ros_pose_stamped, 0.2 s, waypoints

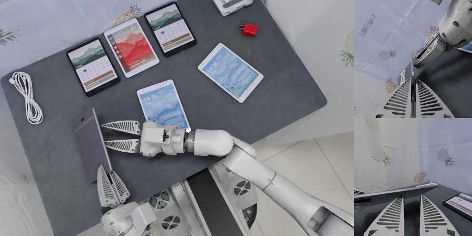R 336 211 88, 49 86 -15, 87 -50 0, 39. L 240 252 96, 97 10 -22, -11 -63 -77, 8. Base. Camera 169 55 774, 18 -8 -98, -41 -91 0
right_pose: {position: {x: 0.3358, y: 0.2110, z: 0.0881}, orientation: {x: -0.657, y: -0.381, z: -0.564, w: 0.325}}
right_gripper: {position: 0.0388}
left_pose: {position: {x: 0.2402, y: 0.2517, z: 0.0957}, orientation: {x: -0.719, y: 0.307, z: -0.546, w: 0.301}}
left_gripper: {position: 0.0076}
base: {forward: 0.0000, left: 0.0000, turn_left: 0.000}

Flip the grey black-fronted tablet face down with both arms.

right_pose: {position: {x: 0.3458, y: 0.1845, z: 0.0781}, orientation: {x: -0.669, y: -0.385, z: -0.552, w: 0.315}}
right_gripper: {position: 0.0394}
left_pose: {position: {x: 0.2556, y: 0.2470, z: 0.0917}, orientation: {x: -0.682, y: 0.413, z: -0.483, w: 0.362}}
left_gripper: {position: 0.0000}
base: {forward: -0.0006, left: 0.0001, turn_left: -0.001}
